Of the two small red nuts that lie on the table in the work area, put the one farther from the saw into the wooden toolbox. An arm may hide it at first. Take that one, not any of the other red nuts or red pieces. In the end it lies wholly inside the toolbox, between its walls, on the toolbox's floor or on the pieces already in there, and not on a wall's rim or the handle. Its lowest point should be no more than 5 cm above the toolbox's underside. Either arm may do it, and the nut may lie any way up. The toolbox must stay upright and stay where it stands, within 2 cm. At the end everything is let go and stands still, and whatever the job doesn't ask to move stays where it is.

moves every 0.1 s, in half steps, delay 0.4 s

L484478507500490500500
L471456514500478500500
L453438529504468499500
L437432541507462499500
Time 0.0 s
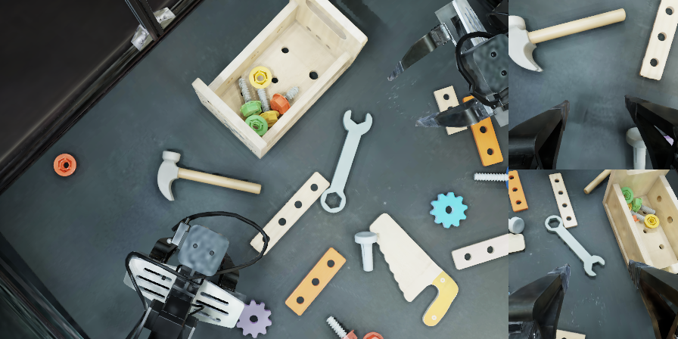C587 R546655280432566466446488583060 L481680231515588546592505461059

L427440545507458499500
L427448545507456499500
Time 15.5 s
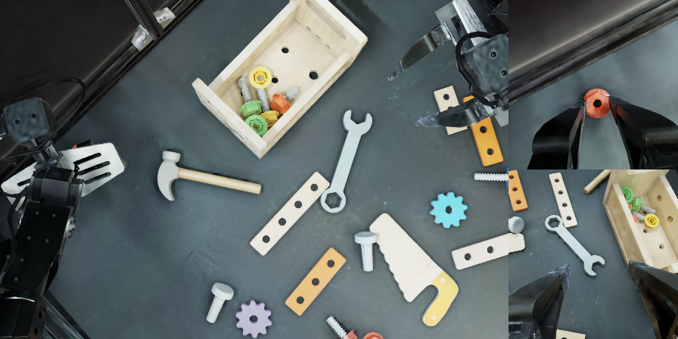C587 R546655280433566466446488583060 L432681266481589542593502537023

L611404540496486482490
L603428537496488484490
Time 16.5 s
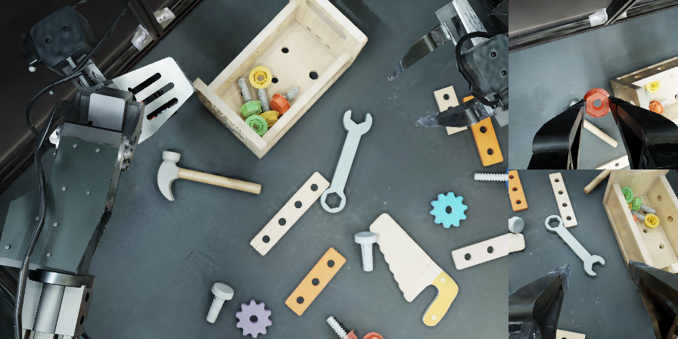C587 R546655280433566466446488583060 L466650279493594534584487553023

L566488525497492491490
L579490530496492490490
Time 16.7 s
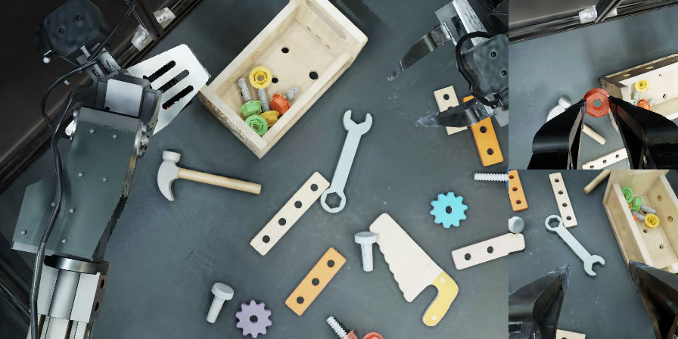C587 R546655280433566466446488583060 L472649281495594533581485556023

L565490521497496491490
L563496519497496491490
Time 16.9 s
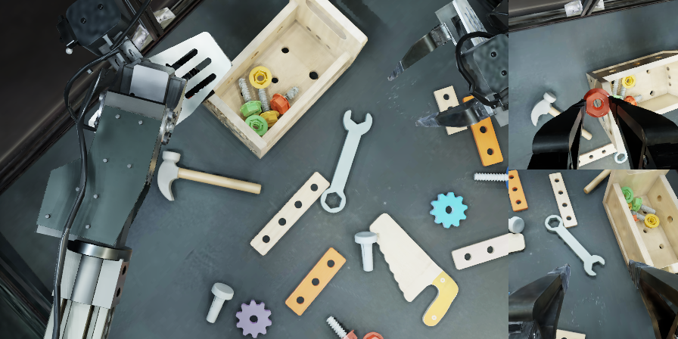C587 R546655280433566466446488583060 L477648283497595532580483558023

L567498524497494491490
L573500527497492491490
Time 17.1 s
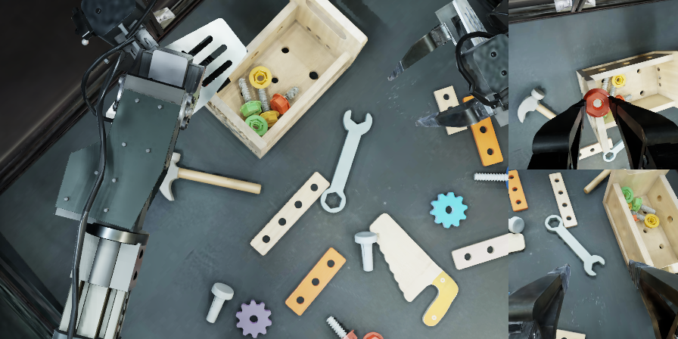C587 R546655280433566466446488583060 L483647286499595530577482561023

L565500518499496493490
L555504514499496493490
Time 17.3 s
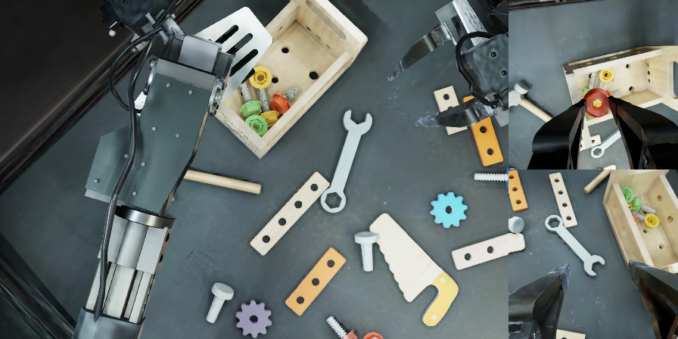C587 R546655280433566466446488583060 L489648287501596529576480562023

L544504513500496494490
L538504513
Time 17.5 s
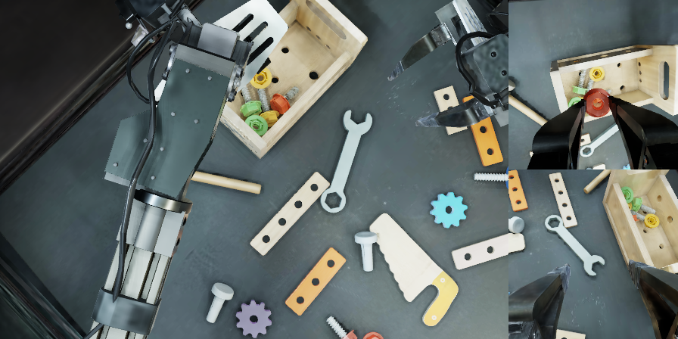C587 R546655280433566466446488583060 L495649290502596528574479564023

L532500510500498497490
L530498508
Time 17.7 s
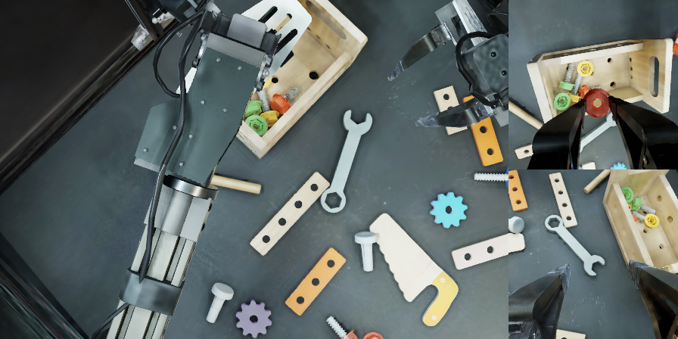C587 R546655280433566466446488583060 L500650291504596528573478565023

L523498503500498497490
L518496505
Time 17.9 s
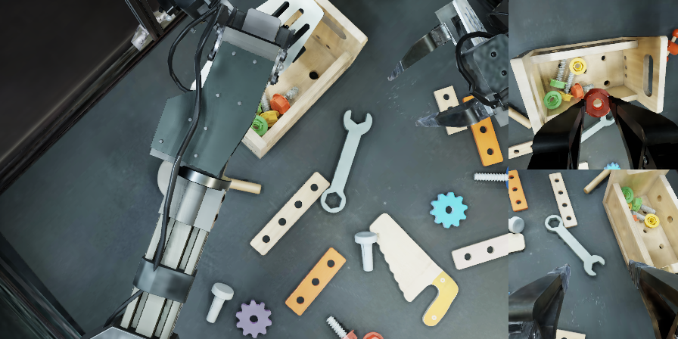C587 R546655280433566466446488583060 L503651293505596527572478566023

L517496503500498497490
L518494505
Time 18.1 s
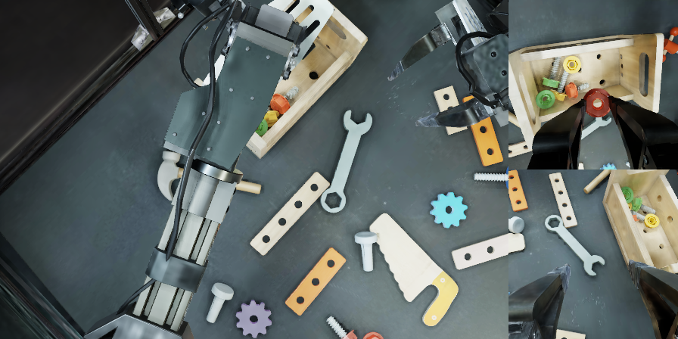C587 R546655280433566466446488583060 L505652293505596527571478567023

L517494503
L516494502501498499490
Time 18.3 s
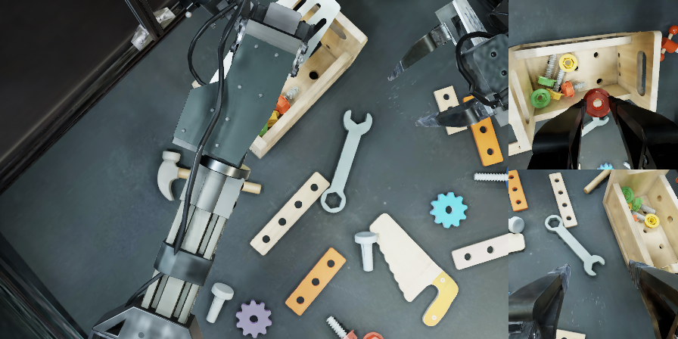C587 R546655280433566466446488583060 L507653294506596527571477567023

L511490500
L504490499
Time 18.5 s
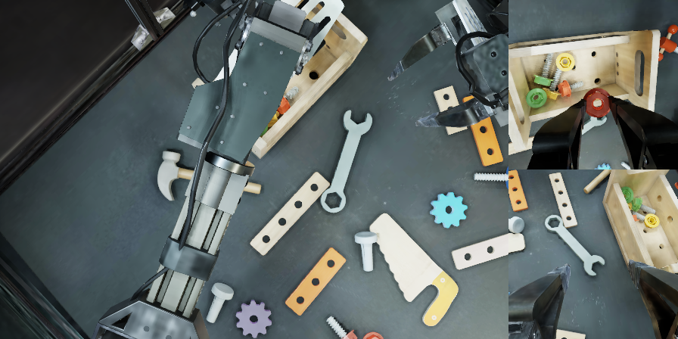C587 R546655280433566466446488583060 L508653294506596526570477568023

L501488499
L503488497
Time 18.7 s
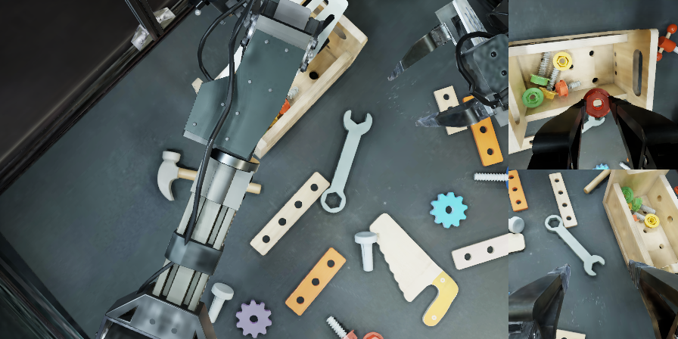C587 R546655280433566466446488583060 L509654295506596526570477568023

L501488499
L501488499
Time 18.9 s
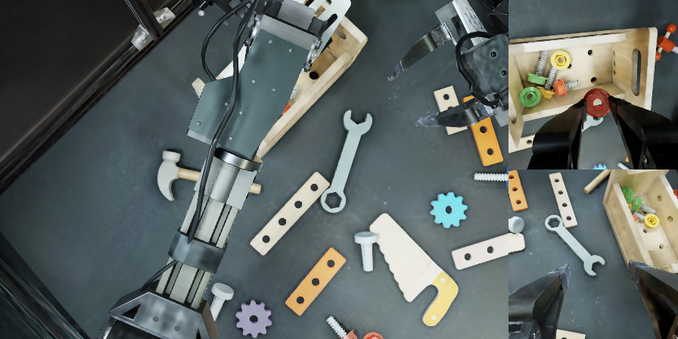C587 R546655280433566466446488583060 L509654295506596526569477568023

L501488499
L501490499
L500492500
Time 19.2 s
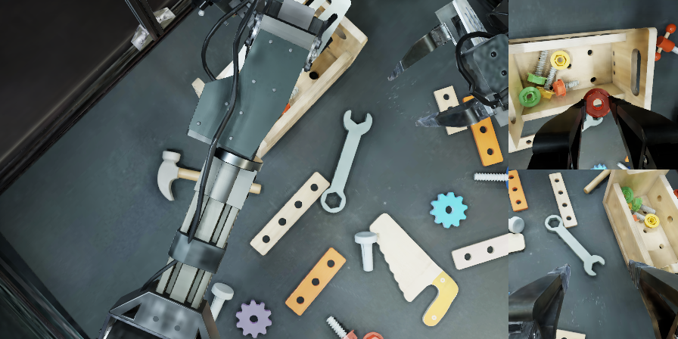C587 R546655280433566466446488583060 L509654295506596526569477568023

L500490500
L499494499
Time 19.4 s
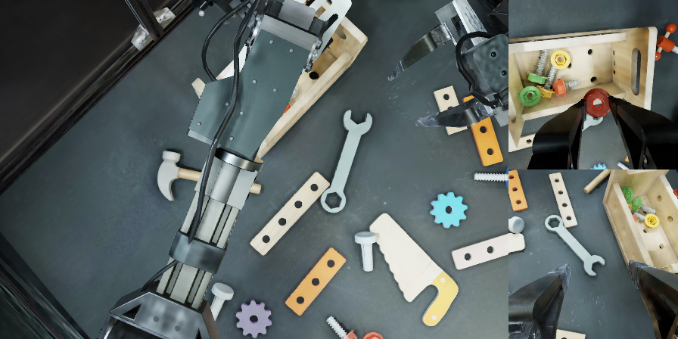C587 R546655280433566466446488583060 L510654295506596526569477568023

L500492500
L500492500
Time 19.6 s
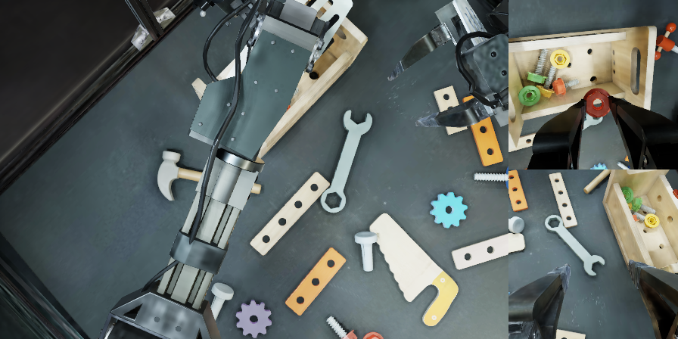C587 R546655280433566466446488583060 L510653295506596526569477568023

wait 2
L504516516501500496490
L508536534502500493490
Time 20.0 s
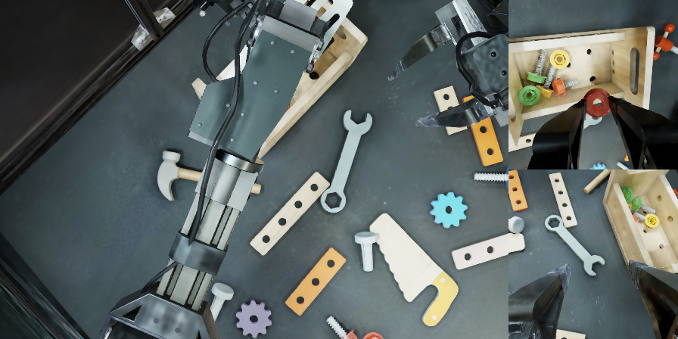C587 R546655280433566466446488583060 L510653295506596527569477568023

L508566543502498490490
L502594540499496490490
L498594538499496490490
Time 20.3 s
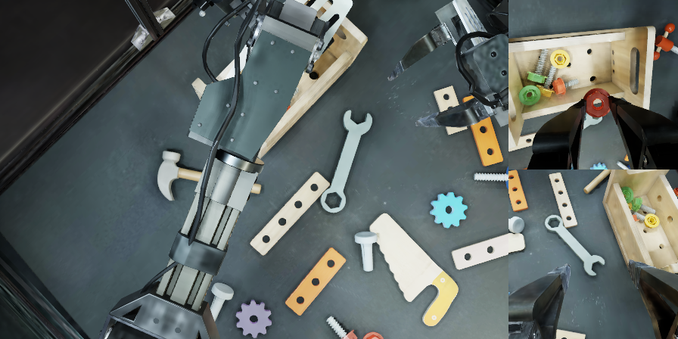C587 R546655280433566466446488583060 L510652295507596527569475568023

L491604525494498494490
L493604515493498498490
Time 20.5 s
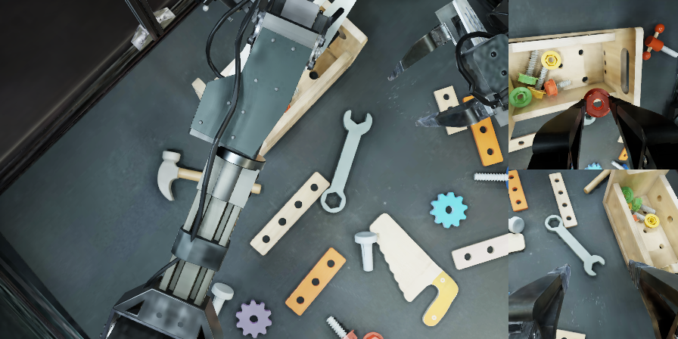C587 R546655280433566466446488583060 L513654298510595529569472567023

L491596508494500500490
L491588506
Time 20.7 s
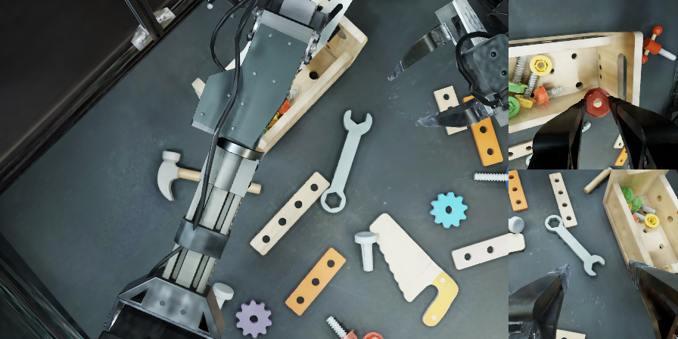C587 R546655280433566466446488583060 L513659302514594531567468567023

L493578501493500501490
L489566503494500503490
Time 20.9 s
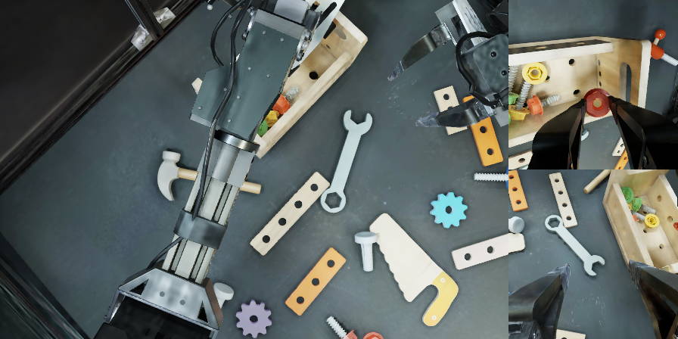C587 R546655280433566466446488583060 L513665303515594531566467568023

L489562500494500503490
L490558498
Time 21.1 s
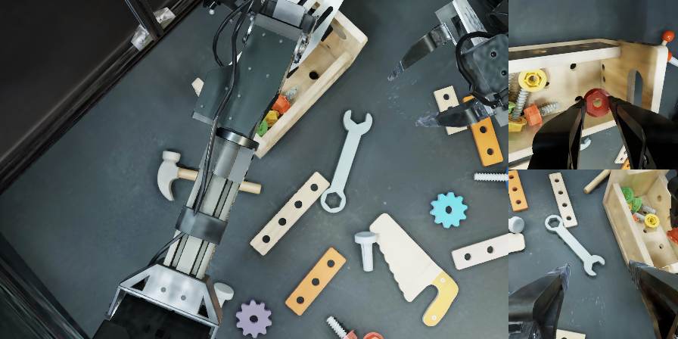C587 R546655280433566466446488583060 L514670304515594531566467568023

L487556498494500503490
L489554497494500503490
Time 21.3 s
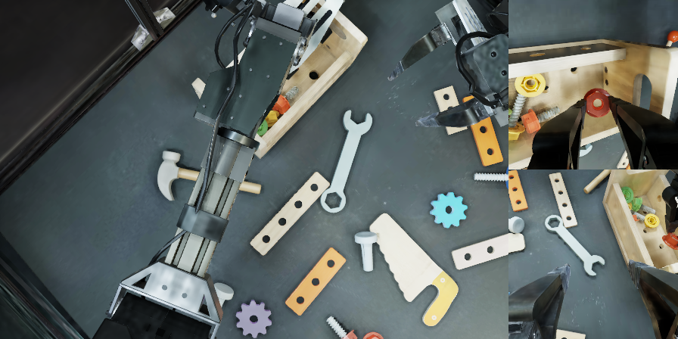C587 R546655280433566466446488583060 L514673304516594531566467568023

L487554498494500503490
L487552498494500503490
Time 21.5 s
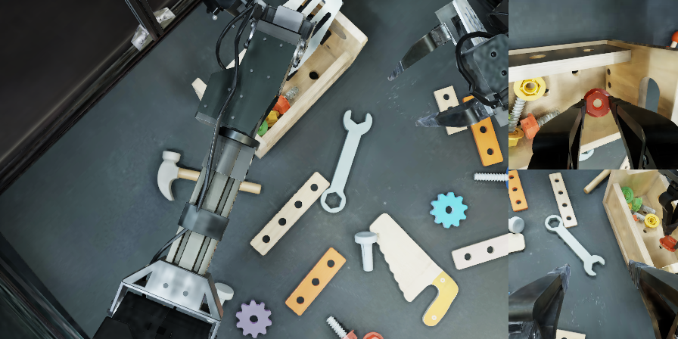C587 R546655280433566466446488583060 L514675304516594531566467568023

L489548497494500503490
L489544497494500503490
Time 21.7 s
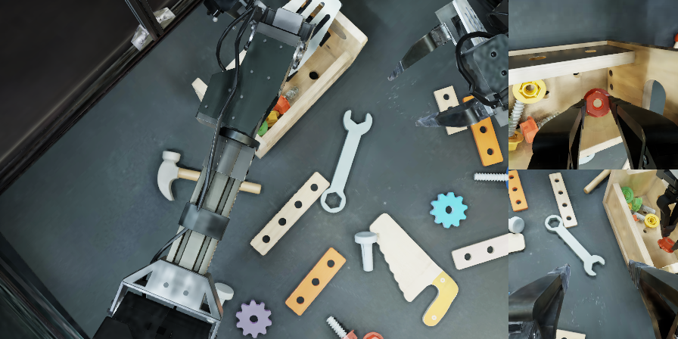C587 R546655280433566466446488583060 L514677304516594531566467568023

L487540496494500503490
L487538496494500503490
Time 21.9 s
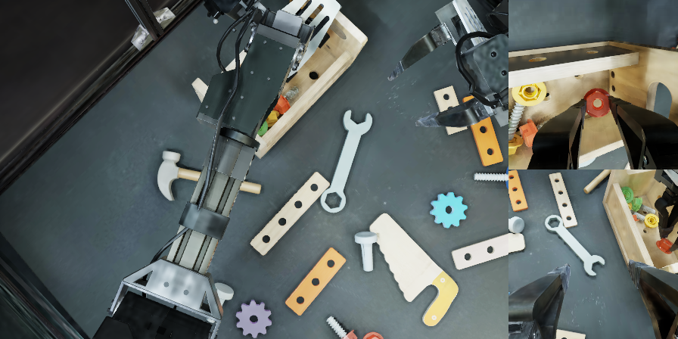C587 R546655280433566466446488583060 L514678304516594531565467568023

L487534498494500503490
L487530498
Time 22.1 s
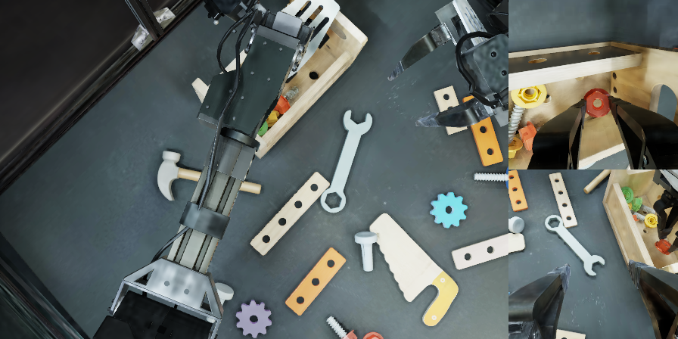C587 R546655280433566466446488583060 L514679304516594531565466568023

L490526498
L493512501
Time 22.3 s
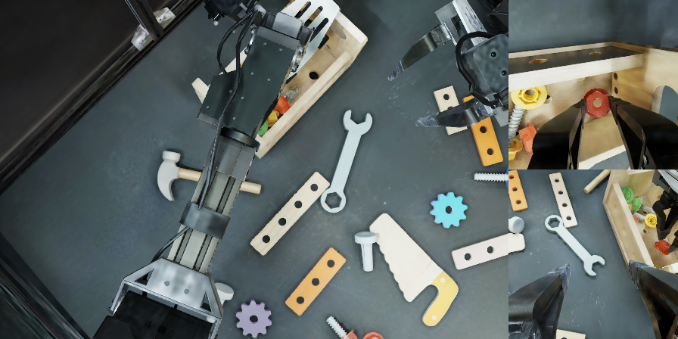C587 R546655280433566466446488583060 L514680304515594531565467568023

L497508500
hold
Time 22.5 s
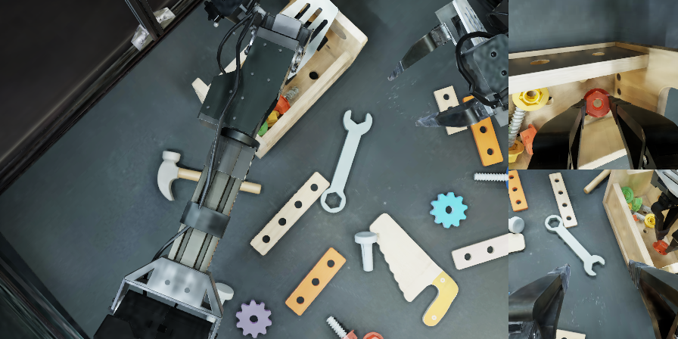C587 R546655280433566466446488583060 L513682304515594530566468568023

hold
hold
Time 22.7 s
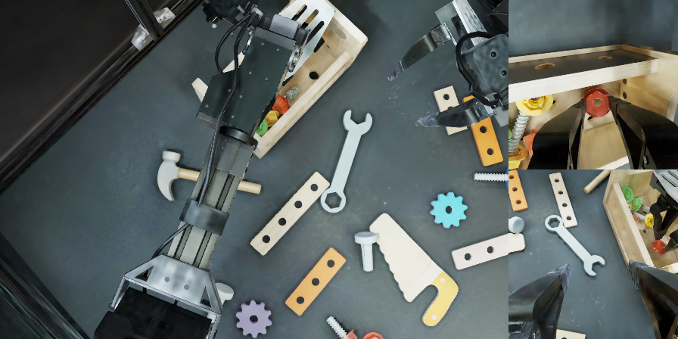C587 R546655280433566466446488583060 L512683304514595529566469569023

hold
L501498501500500500523
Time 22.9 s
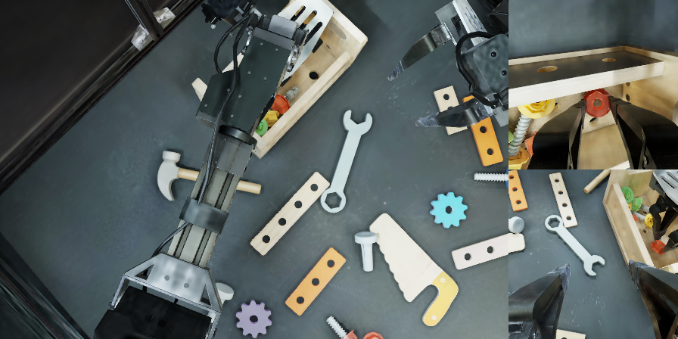C587 R546655280433566466446488583060 L512683304514595529566469569023

L499498501500500500523
L500500500500500500519
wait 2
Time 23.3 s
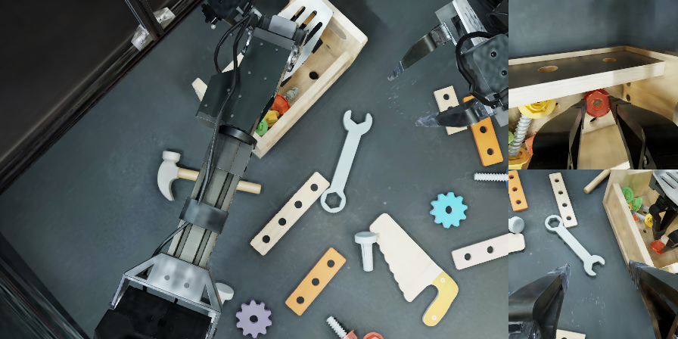C587 R546655280433566466446488583060 L512684304514595529566469569024

hold
hold
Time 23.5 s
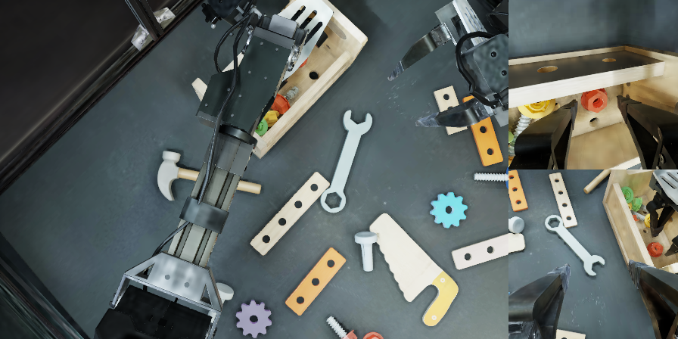C587 R546655280433566466446488583060 L512684304514595528566469569044

L500474500
L499450499
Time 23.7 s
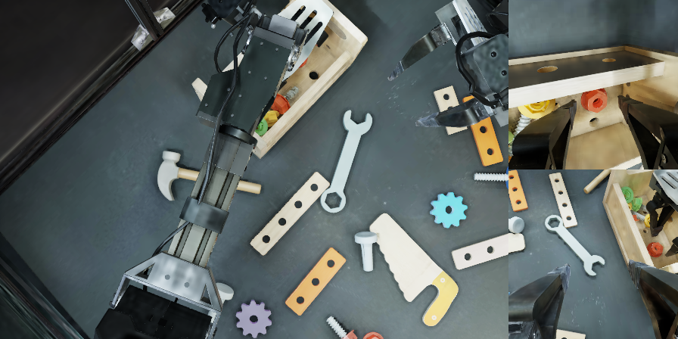C587 R546655280433566466446488583060 L512684304514595529566469569044

L494416494
L490390490
L483368483503500497507
L476356481506498497507
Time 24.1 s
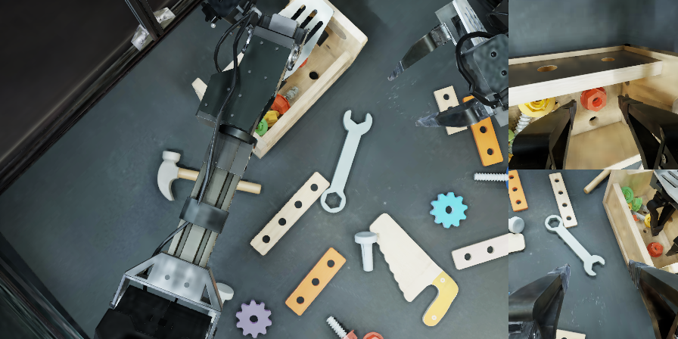C587 R546655280433566466446488583060 L512682304514595528566470569044

L472366477506498497512
L471382473504500499509
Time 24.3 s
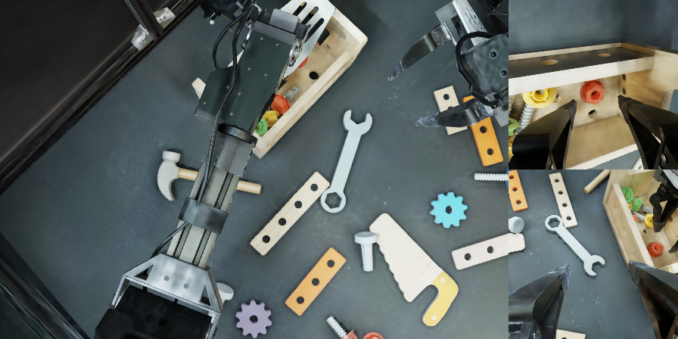C587 R546655280433566466446488583060 L512676302513596526567472569044

L482418481504500499505
L490456487
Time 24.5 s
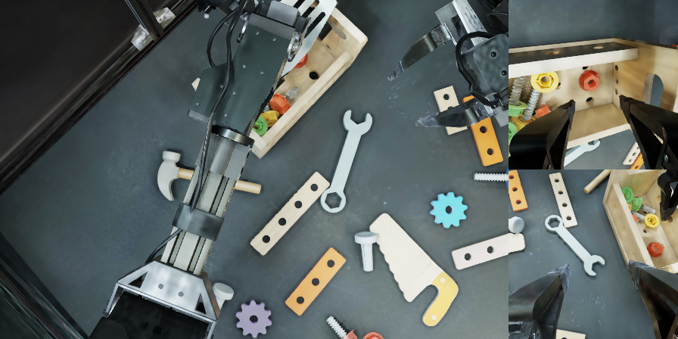C587 R546655280433566466446488583060 L510666301514595526566471569050

L496480493
L499482496
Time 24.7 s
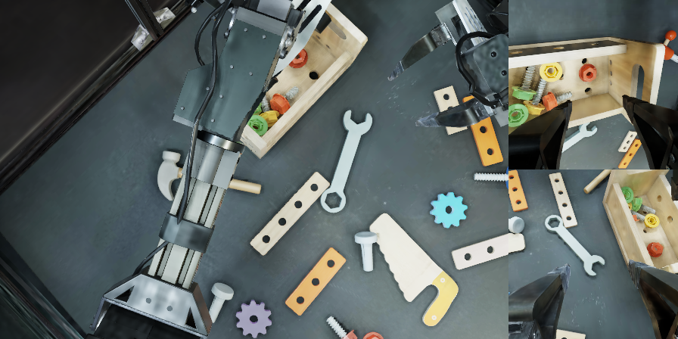C587 R546655280433566466446488583060 L508657299514595528566470569058

L499482496
L499480496
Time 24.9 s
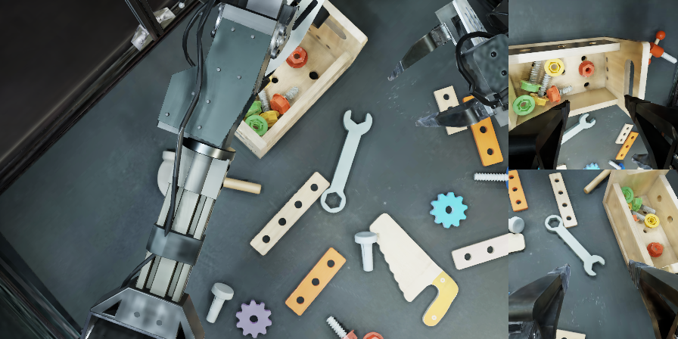C587 R546655280433566466446488583060 L507653298514595528566470569058

L500482497
L500492497
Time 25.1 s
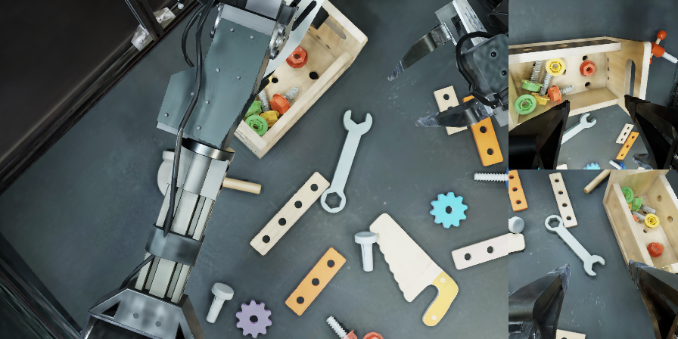C587 R546655280433566466446488583060 L507653298514595528566470569058

hold
hold
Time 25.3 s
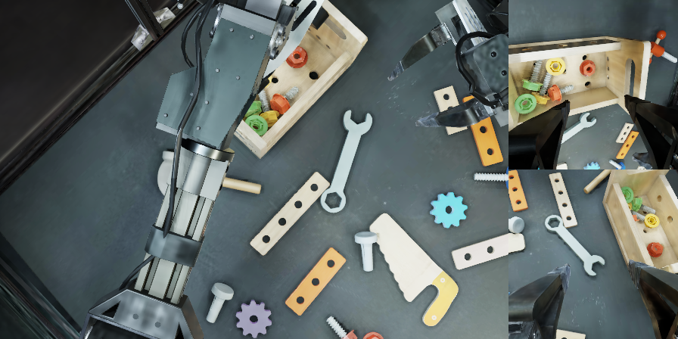C587 R546655280433566466446488583060 L507652298514595528566470569058

hold
hold
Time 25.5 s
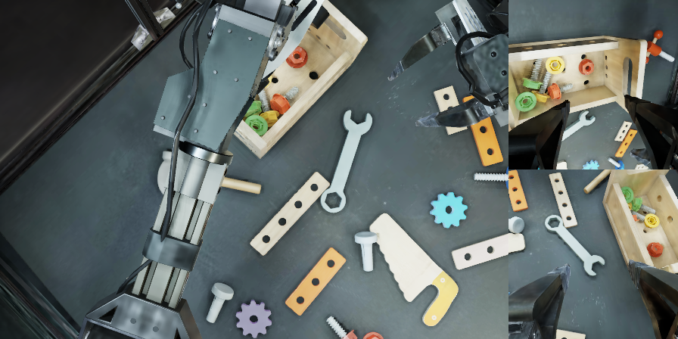C587 R546655280433566466446488583060 L507651298514595529566469569058

hold
hold
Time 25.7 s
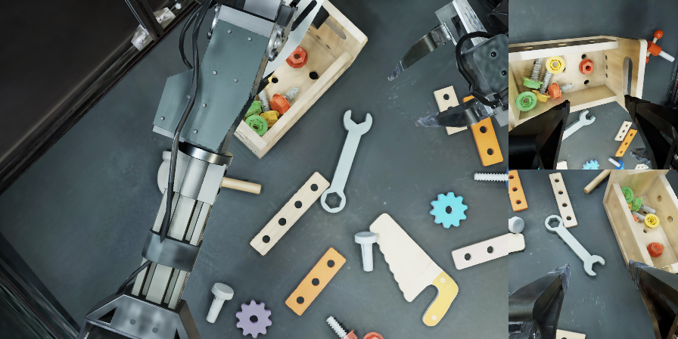C587 R546655280433566466446488583060 L507651298514595529566469569058

hold
hold
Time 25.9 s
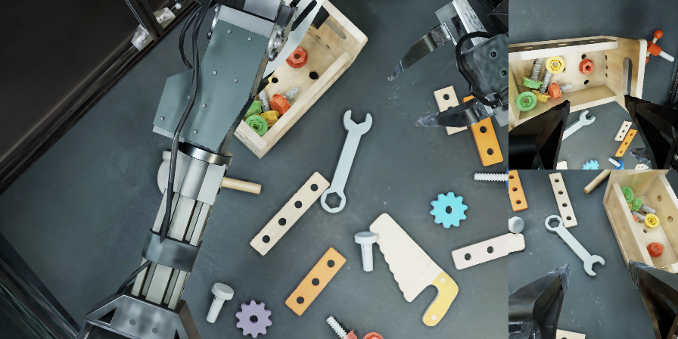C587 R546655280433566466446488583060 L507651298514595529566469569058

hold
hold
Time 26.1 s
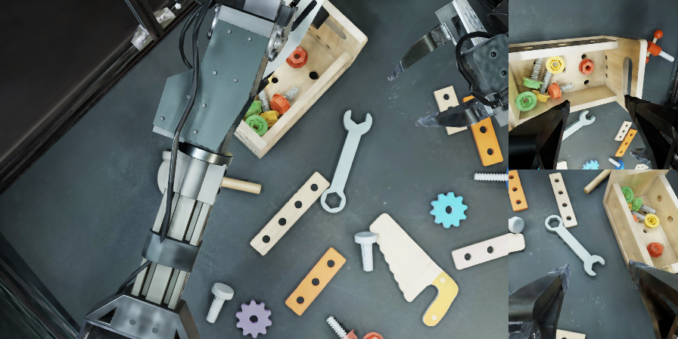C587 R546655280433566466446488583060 L507651298514595529566469569058

hold
hold
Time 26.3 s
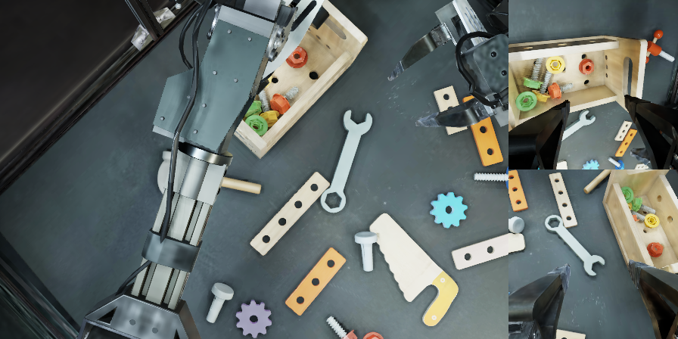C587 R546655280433566466446488583060 L507651298514595529566469569058

hold
hold
